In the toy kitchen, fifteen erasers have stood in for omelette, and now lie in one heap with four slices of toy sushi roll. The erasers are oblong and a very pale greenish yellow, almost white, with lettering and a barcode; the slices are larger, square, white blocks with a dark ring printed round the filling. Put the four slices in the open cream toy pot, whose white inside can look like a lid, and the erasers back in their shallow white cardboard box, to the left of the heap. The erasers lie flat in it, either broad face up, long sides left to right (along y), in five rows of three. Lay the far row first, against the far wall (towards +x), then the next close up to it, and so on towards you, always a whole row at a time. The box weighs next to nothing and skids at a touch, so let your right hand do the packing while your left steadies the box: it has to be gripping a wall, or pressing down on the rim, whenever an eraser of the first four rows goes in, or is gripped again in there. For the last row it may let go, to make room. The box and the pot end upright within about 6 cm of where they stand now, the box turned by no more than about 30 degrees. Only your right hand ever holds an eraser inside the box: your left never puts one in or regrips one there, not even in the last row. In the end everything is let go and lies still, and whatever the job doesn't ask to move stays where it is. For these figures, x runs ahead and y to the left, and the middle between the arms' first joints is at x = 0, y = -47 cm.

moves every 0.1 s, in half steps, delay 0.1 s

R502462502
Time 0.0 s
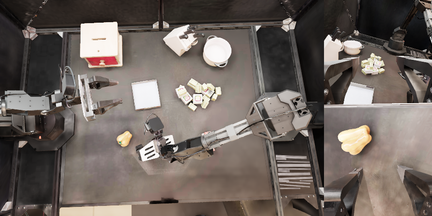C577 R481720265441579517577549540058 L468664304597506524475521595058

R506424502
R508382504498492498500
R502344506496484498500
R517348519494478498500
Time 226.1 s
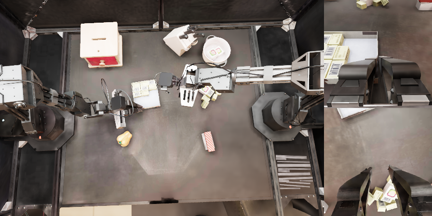C577 R524710317486598511514491599026 L481718302590542514485501599001

R570504495491514488500
R580506494489518485500
R590508492487520483500
R570508493491514488500
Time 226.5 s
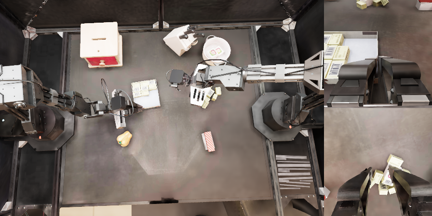C577 R536709316493600506523495597026 L481718302590542514485501599001

R562506493490512490500
R558504495492512490500
R554502494492512490500
R546504494492508492500
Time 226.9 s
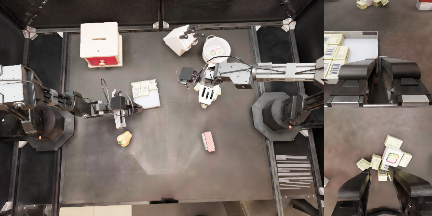C577 R544709316498600503530498595026 L481718302590542514485501599001

R540504494492506492500
R536506494494506494500
R532506495496504494500
R530506495496504494500
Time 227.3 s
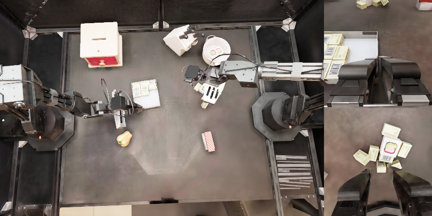C577 R550708315500600500535500594026 L481718302590542514485501599001

R530506495494504494500
R530506495494504494500
R524506495496504494500
R518508495496502494500
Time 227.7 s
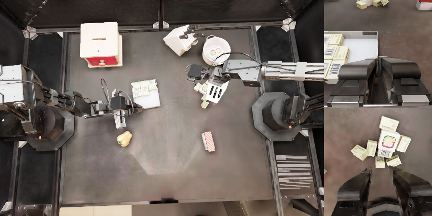C577 R553708315502600498537501593026 L481718302590542514485501599001

R514508495
R514508497
R514508497
R514510497
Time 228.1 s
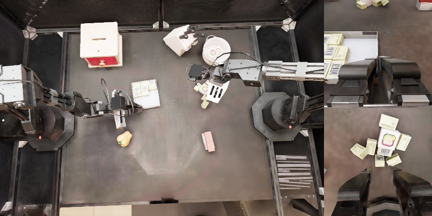C577 R553708315502600498538501593026 L481718302590542514485501599001

R510506496
R506504498
R504502498
hold
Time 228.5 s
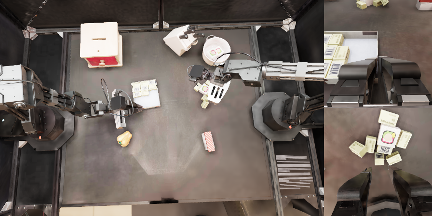C577 R555709315504600497538502592026 L481718302590542514485501599001

hold
R506514496498498494506
R510524494496498490506
R510524494496498490500
R504526496498498490500
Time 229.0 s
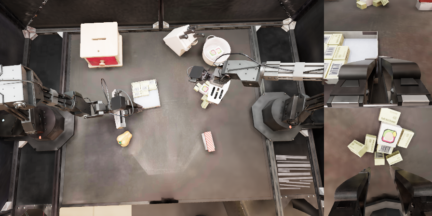C577 R556711314506600496538501593031 L481718302590542514485501599001

R500526496496498490500
R498524498498500492500
R496518500498500494500
R494516502498500494500
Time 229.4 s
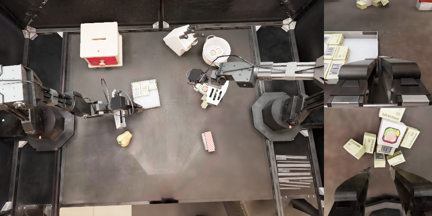C577 R557715314512599494537501593031 L481718302590542514485501599001

R492516502
R492514502498500496500
R490514502498500496500
R490508502
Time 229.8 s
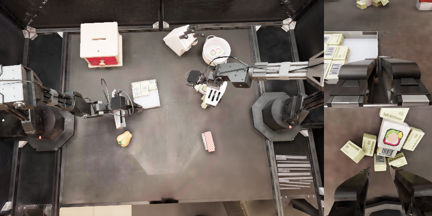C577 R557718313516598493537501593031 L481718302590542514485501599001

R490504502
R492500504
R492500504
R492500504
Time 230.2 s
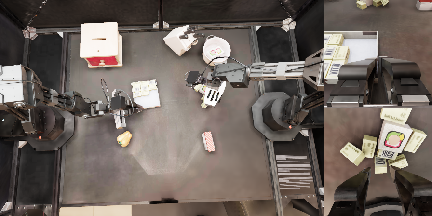C577 R557719313517598492537501593031 L481718302590542514485501599001

R492500504
R494498502
hold
hold
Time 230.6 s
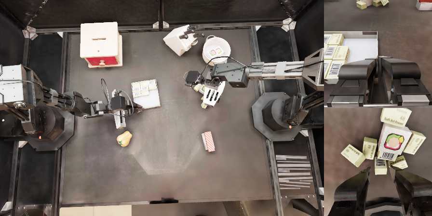C577 R556719314517598492537501593031 L481718302590542514485501599001

hold
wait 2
R498500500500500500478
R500500500500500500478
R500500500500500500488
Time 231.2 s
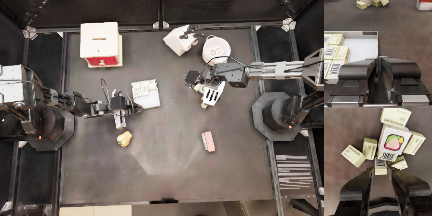C577 R556719314516598492537501593022 L481718302590542514485501599001

R500500500500500500492
R500500500500500500492
R500500500500500500492
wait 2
R500470500506500510490
R498440500509500522490
R496428502511490529490
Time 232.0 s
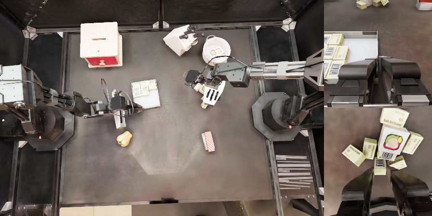C577 R556716314513599494537501593019 L481718302590542514485501599001

R496438500511478527490
R480460503511472527490
R462478508511470529490
R451494512509470528490
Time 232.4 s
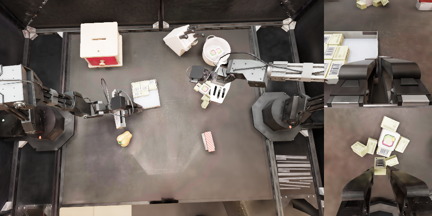C577 R552706316496600501526500597019 L481718302590542514485501599001

R447500514509470530490
R445502514507472530490
R445502516505474532490
R449506516503476532490
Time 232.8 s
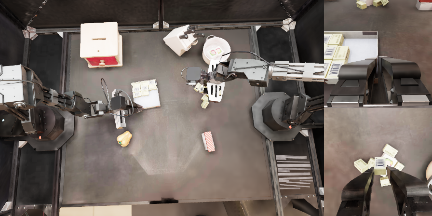C577 R542704318476597503505498600019 L481718302590542513485501599001

R447506518501476532490
R447506516499476532490
R447506516497478532490
R447506516492480534490
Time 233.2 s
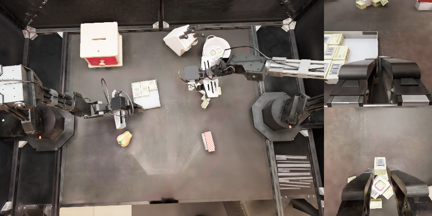C577 R531704321457590497486496599019 L481718302590542513485501599001

R445506518490480534490 L498502504
R445510518488480536490
R443512517488480538490 L500500504
R447522516486486533490
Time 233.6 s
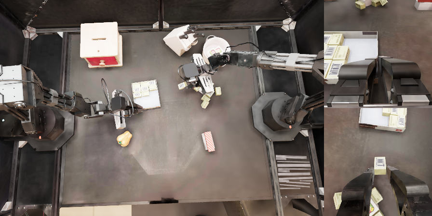C577 R522706323441579485468494594019 L481718302590542513486501599001

R453528514485492525490
R462528510487494519490
R476516507491496512490
R488514503492500504490
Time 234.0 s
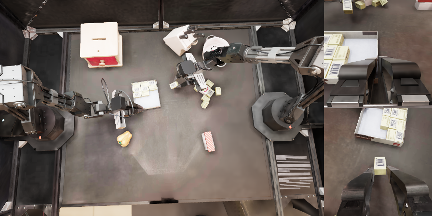C577 R515712325432569475461494592019 L481718302590542513486501599001

R494516500494502500490
R496516500494502498490
R498514500
R498512500496500498490
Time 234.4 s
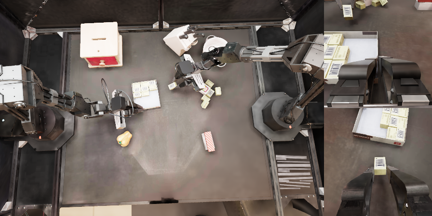C577 R514715325432568473461497592019 L481718302590542513485501599001

R498512498
R498512500496500498490
R500514500
R500508500
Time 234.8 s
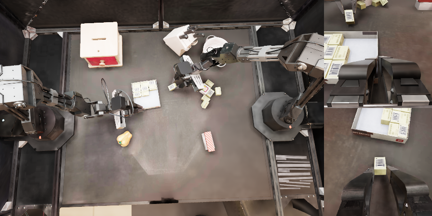C577 R514718325434569472460499592019 L481718302590542513485501599001

hold
hold
hold
hold
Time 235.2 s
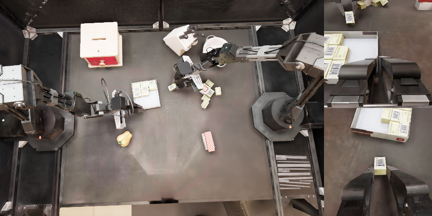C577 R514719325434569471460500592019 L481718302590542513485501599001

hold
hold
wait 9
R500498500500500500514
R500498500500500500510
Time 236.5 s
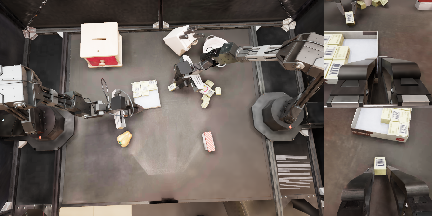C577 R514719325433569471461500592020 L481718302590542513485501599001

R500498500500500500506
hold
hold
hold
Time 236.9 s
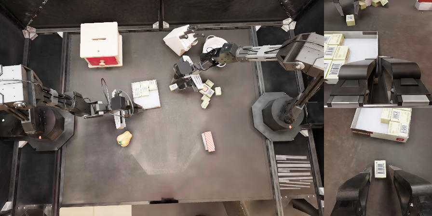C577 R514719325433569471461500592028 L481718302590542513485501599001

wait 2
R498478500502502504500
R498458500506500508500
R502452500510502494500
R508462498513502479500
R506472498517500471500
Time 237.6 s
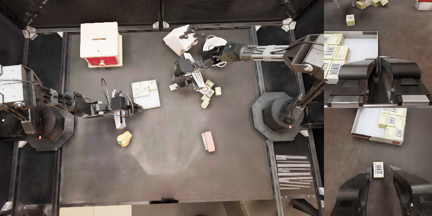C577 R515714326434571475463499593028 L481718302590542513485501599001

R502478498519496469500
R500484502521496469500
R500488502521496469500
R500496502519496475500
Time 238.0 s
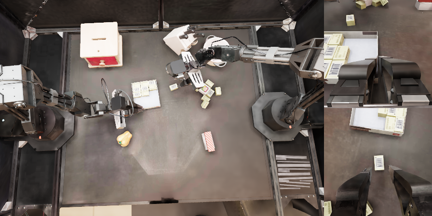C577 R516712327451585482465500594028 L481718302590542513485501599001

R498502500517494479500
R498510502513496483500
R498514500509496484500
R496512498506498490500
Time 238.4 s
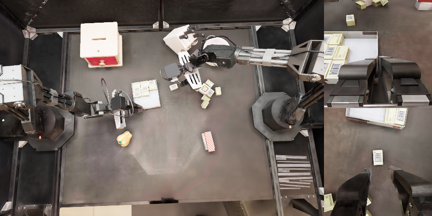C577 R517712327464592489464497593028 L481718302590542513485501599001

R494506498
R492504496
R490502496
R492502496
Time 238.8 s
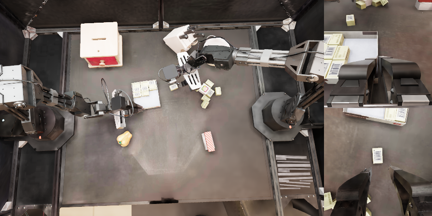C577 R518713328467594491464496593028 L481718302590542513485501599001

R492504496
R492502496
R494500498
hold
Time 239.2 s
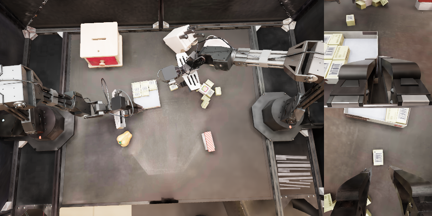C577 R517713327467594491463496593028 L481718302590542513485501599001

hold
hold
R488508495498500500500
R478518491496500498500
R478518489
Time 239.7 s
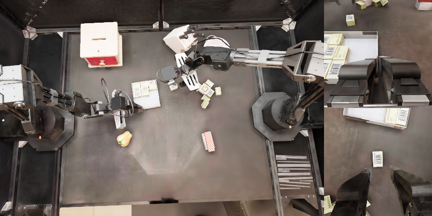C577 R516714327467594490463496593028 L481718302590542513485501599001

R488520491496500496500
R496522496
R500520498496502496500
R500512498
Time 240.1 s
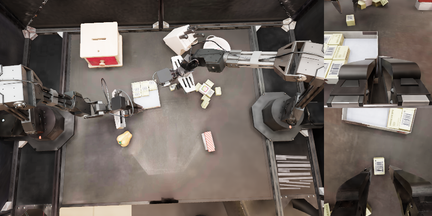C577 R513718326469594489463499593028 L481718302590542513485501599001

R500510500
R502514500498500498500
R502512500
R500510500498500498500
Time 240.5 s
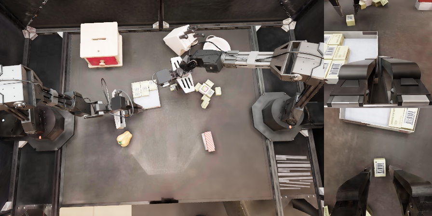C577 R513720325470595488464500593028 L481718302590542513485501599001

R500512500
R500508500
hold
hold
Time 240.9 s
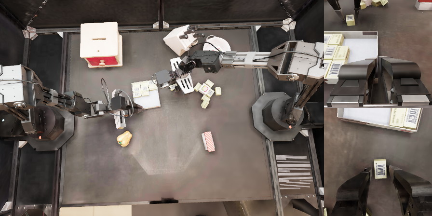C577 R513722325471595487464501593028 L481718302590542513485501599001

hold
hold
R502500502500500498482
R502500502500500498482
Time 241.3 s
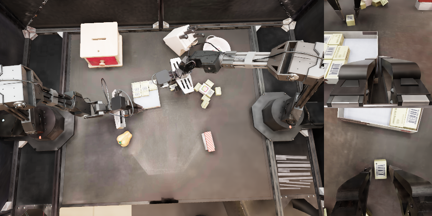C577 R513722325471595487464501593024 L481718302590542513485501599001

R502500500500500498490
R502500502500502500492
R502500500500500500492
R502500500500500500492
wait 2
R500466500504500506490
R500432502505500514490
